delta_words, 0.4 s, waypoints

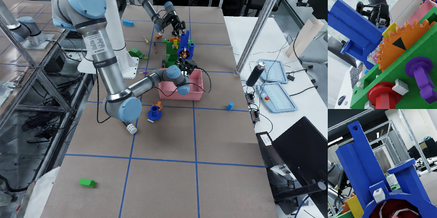R 148 791 1005, 9 -1 100, 89 44 -7, 46. L 146 790 1285, 35 36 -86, -64 77 6, 45. Camera 1012, 0 82 57, 100 0 0

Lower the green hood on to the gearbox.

R close 1 L left 62 down 47 away 101 tipaway 17 ccw 6 tipright 9 open 1
